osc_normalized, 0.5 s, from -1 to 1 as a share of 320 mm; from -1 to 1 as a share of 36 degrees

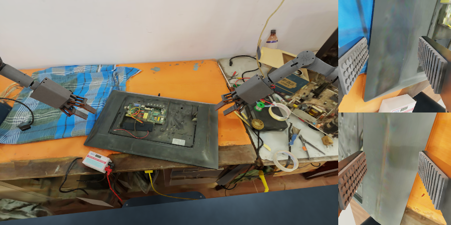R 472 -280 80, 3 61 -79, -6 -79 -62, 52. L 509 296 76, -7 -61 -79, -3 -79 61, 51. Base. Head -6 53. Camera 61 -5 634, 60 -6 -80, -10 -100 1

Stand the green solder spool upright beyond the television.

[0.001, -0.006, 0.079, -0.018, 0.007, -0.003, -0.32, 0.004, -0.002, 0.080, 0.019, -0.002, 0.004, -0.33, 0.000, 0.000, 0.000, 0.000, 0.000]
